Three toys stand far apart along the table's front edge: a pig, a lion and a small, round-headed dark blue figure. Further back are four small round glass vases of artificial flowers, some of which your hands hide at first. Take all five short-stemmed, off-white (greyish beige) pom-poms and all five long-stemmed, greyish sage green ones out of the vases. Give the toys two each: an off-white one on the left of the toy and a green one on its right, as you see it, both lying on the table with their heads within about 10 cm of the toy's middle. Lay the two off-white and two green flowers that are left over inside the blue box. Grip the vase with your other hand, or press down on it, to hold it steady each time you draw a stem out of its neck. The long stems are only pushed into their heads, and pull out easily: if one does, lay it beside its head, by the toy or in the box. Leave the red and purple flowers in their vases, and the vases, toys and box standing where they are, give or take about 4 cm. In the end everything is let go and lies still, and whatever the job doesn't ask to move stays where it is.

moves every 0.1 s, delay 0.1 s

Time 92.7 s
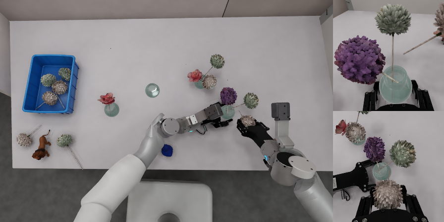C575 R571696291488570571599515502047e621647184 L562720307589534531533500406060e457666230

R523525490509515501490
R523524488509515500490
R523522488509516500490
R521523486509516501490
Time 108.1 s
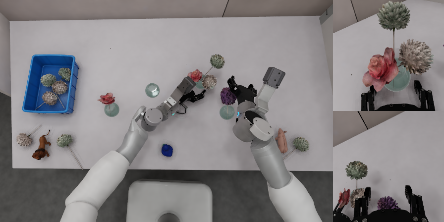C575 R563685327515559580592522467066e590669215 L533719336566539564570499428072e447666231

R472505526502499499500 L504502503
R474506526502499499500 L504501502
R477510526 L504502502
R480512526 L504501502
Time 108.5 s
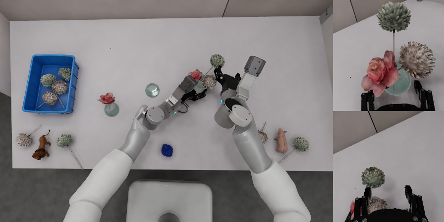C575 R553688338515556581592522468066e582668223 L534720337566539564570499428072e450665232

R488507516501500500500 L503501502
R493508513e485500506 L502501502
R494512514e485499507 L502501501
R494513513 L502501501
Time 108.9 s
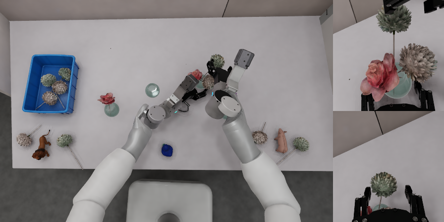C575 R549693346515555582592522468066e575666228 L535720338566539564570499428072e453663232

R496508512 L502501501
R497504506
R498504504 Le498496503
R499506505 L501500500e498496503
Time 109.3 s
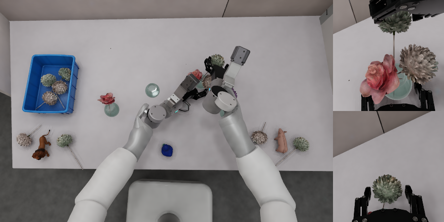C575 R548695348515555582592522468066e573665229 L536720338566538564570498429072e454663233

R499506506
R499505505 L500501501
R499505505
R499506505 L502499501
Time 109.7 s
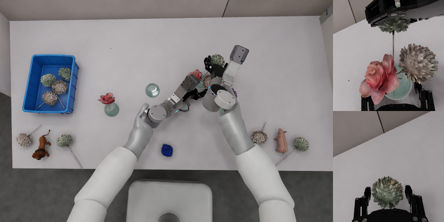C575 R548697351515556582592522468066e571665230 L536720339566539564570500428072e454662233

R499504504
R498502501
hold
hold
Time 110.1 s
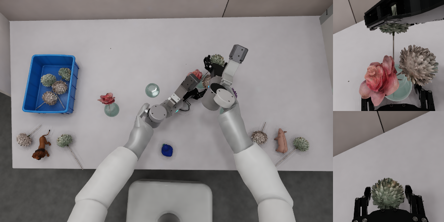C575 R549698351515556582592522468066e571664231 L536720339566539564570500428072e455662233

hold
R499500500500500500460 L500500500500499500476
R499500500499500500460 L500500500500499500476
R499500500499500500465 L500501499500500500484
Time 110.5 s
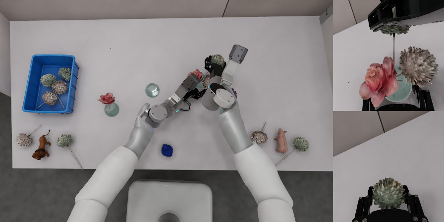C575 R548698351515556582592522468050e571664231 L536720339566539564570500429060e455661233

R500500500500500500469 L500502499500500500488
R501501500500500500469 L500502499500500500488
R501501500500500500469 L499502499500500500488
hold
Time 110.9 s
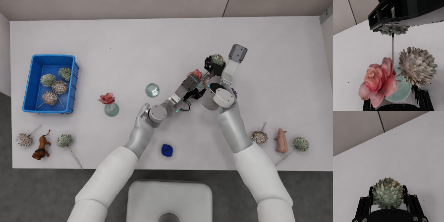C575 R548698352515556581592522468050e571663232 L536720339566538564570500428060e455662233

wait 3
R506492506
R512483512
R517476516
R514476514
R511480512
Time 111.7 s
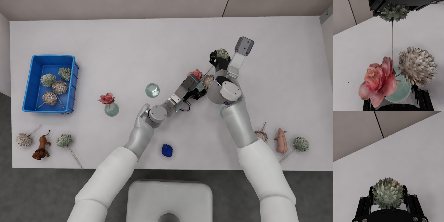C575 R553691356515556581592521468050e571660234 L536720339566538564570500428060e454662233

R509484510
R507488507
R505489505
R503489504
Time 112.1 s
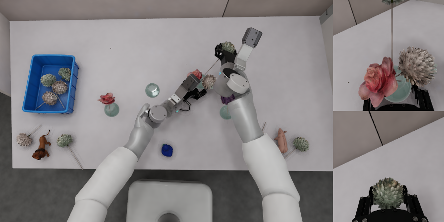C575 R556687359515556581592521468050e572657236 L536720339566538564570500428060e454662233

R502490503
R502491503
R503491503
R503491503
